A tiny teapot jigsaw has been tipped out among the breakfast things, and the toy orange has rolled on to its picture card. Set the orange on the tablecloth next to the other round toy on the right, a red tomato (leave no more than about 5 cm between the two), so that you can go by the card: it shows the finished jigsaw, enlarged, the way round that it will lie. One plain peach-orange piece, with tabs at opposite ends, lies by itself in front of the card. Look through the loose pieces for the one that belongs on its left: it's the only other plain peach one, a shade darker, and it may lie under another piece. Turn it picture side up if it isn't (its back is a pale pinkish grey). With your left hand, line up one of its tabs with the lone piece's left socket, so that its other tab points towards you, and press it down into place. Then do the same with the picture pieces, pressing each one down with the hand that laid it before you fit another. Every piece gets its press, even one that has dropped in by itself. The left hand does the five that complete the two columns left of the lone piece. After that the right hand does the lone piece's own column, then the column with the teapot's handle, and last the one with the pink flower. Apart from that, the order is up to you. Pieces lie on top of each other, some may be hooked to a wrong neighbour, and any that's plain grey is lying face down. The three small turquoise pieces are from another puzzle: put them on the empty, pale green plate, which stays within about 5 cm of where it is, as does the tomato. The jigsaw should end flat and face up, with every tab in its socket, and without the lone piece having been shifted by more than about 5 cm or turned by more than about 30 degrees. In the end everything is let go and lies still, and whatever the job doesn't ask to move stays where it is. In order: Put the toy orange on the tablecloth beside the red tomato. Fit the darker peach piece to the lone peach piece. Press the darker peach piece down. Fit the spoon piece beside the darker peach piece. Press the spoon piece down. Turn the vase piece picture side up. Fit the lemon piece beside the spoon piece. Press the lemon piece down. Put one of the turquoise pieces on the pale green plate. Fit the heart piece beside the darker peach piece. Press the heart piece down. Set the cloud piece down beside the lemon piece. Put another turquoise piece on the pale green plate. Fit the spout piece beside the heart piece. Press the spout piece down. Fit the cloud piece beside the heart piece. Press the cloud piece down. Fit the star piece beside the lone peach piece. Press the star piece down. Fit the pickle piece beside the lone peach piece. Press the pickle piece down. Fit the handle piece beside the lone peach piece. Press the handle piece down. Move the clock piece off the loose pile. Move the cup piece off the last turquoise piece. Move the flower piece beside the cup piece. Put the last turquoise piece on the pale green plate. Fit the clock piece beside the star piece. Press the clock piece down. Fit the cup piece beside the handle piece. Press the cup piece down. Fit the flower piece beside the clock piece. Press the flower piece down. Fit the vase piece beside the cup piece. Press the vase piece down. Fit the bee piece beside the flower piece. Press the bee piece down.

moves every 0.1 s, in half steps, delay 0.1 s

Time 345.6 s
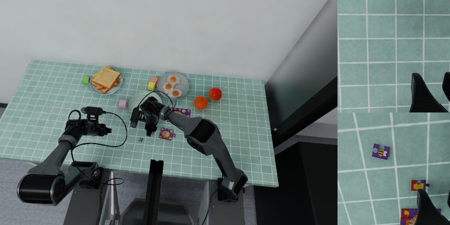C563 R485743353502600502518498598029 L424732346503594533599500490027

R495514490
R495514490
R495512492
R498508496
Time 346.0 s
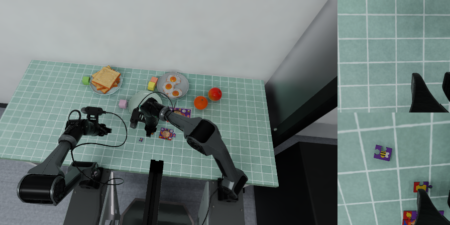C563 R485744353502600502518498598029 L424732346503594533599500490027

R500506498
R500504500
hold
hold
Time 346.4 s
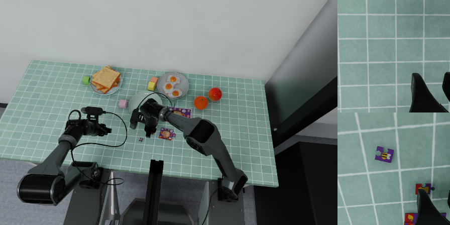C563 R485745352502600502518498598029 L424732346503594533599500490027

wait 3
R500504496
R501510492500500502500
R501512490
R501512490
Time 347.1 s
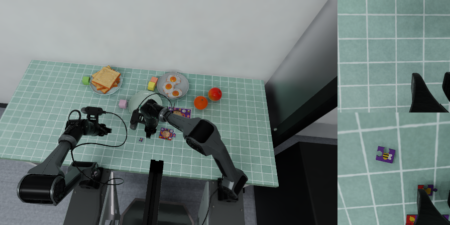C563 R485747351502600501518498598029 L424732346503594533599500490027

R499508492
R499506492
R499506492
R499502494
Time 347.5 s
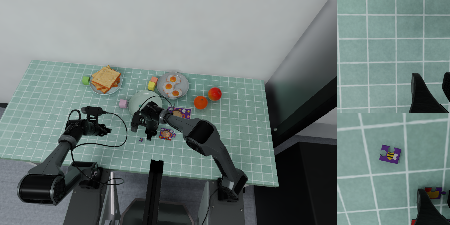C563 R485749350502600501518498598029 L424732346503594533599500490027

R500502496
R500502496
R499500494
R499500494
R500502496
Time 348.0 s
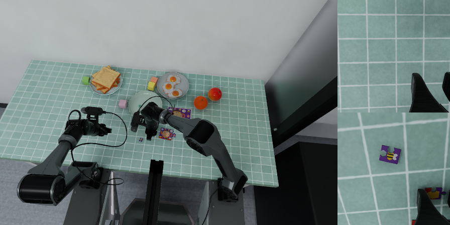C563 R485749350501600502518498598029 L424732346503594533599500490027

R500502496
R500502496
R500500496
hold
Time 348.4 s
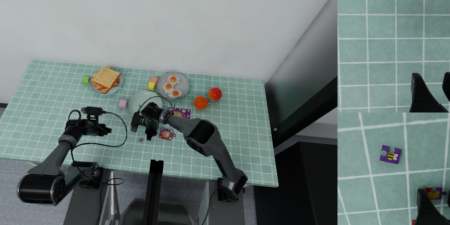C563 R485749350501600502518498598029 L424732346503594533599500490027

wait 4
R500500500500502500492
R500502500500502500492
R502500502500502500495
R502500502
hold
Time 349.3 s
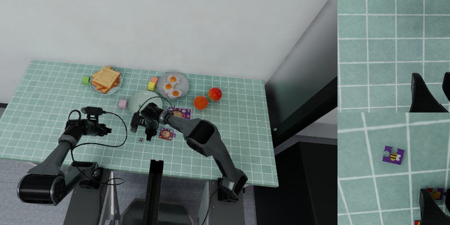C563 R485749350501600502519498598023 L424732346503594533599500490027

hold
R502496502
R500492502
R500482500
R500470500
R500460502
R498448504
R495454507
R495466507
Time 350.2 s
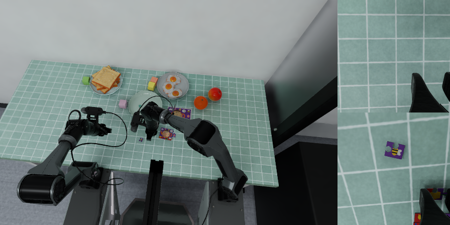C563 R486746349502600501519499598023 L424732346503594533599500490027

R495476507
R495480507
R494480505
R495480507
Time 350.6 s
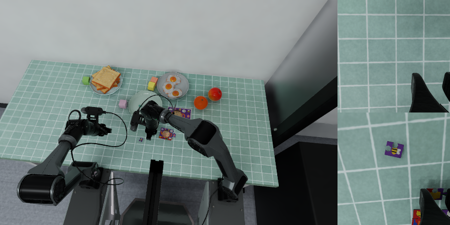C563 R486745349502600501519499598023 L424732346503594533599500490027

R496482504
R496488504
R498494502
hold
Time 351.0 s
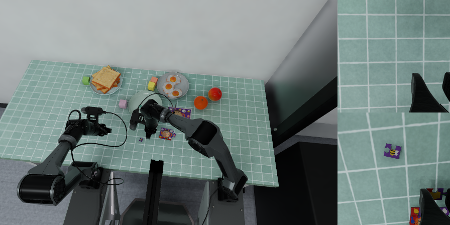C563 R485742350501600502519498598023 L424732346503594533599500490027

hold
hold
R530494495
R559488490
R554492493
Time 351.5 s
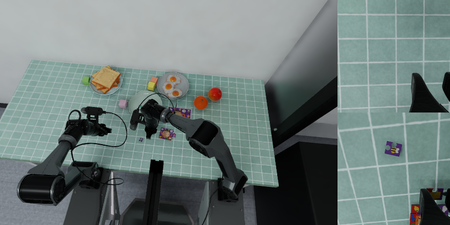C563 R487741349501600502519498598023 L424732346503594533599500490027

R560500498
R568506497502502500500
R578508494
R564508498
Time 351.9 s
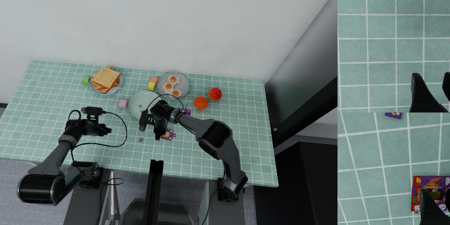C563 R498740346502600501520499598023 L424732346503594533599500490027

R554510501
R546514501
R544516500
R538514500
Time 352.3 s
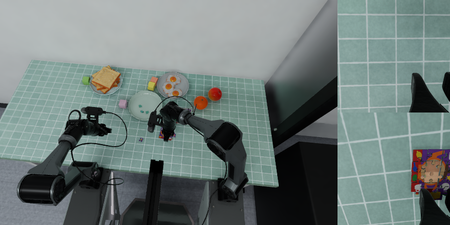C563 R506740345502600501521499598023 L424732346503594533599500490027

R532512501
R520510504
R512514501
R508518499
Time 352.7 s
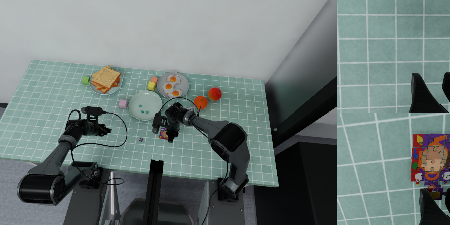C563 R510741345502600501521499598023 L424732346503594533599500490027

R508520497
R506520495
R505520493
R504516496
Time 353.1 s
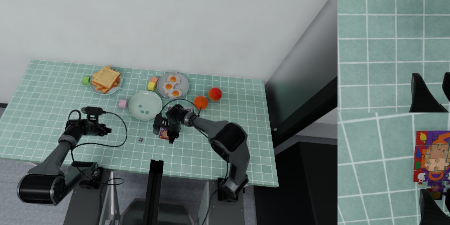C563 R511743344502600501521499598023 L424732346503594533599500490027

R502512498
R502510500
R502508500
R502508500
